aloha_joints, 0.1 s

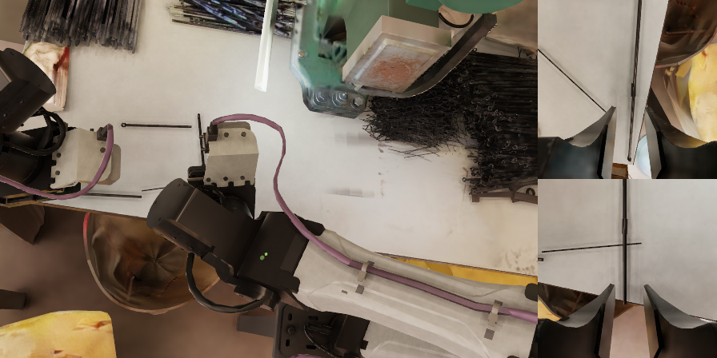R joints 70 78 37 -25 33 49, 155 -87 40, 62 14 -77, 23 -97 1, 28. L joints -42 69 33 -28 20 34, 152 121 41, 8 -53 -85, -99 -16 0, 29. Camera 3 -16 703, 29 -21 -94, 10 -96 24
[-0.733, 1.199, 0.581, -0.496, 0.342, 0.597, 0.33, 1.221, 1.361, 0.646, -0.437, 0.568, 0.861, 0.32]

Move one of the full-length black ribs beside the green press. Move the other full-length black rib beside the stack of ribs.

[-0.740, 1.199, 0.564, -0.469, 0.375, 0.616, 0.33, 1.221, 1.361, 0.646, -0.437, 0.571, 0.861, 0.32]
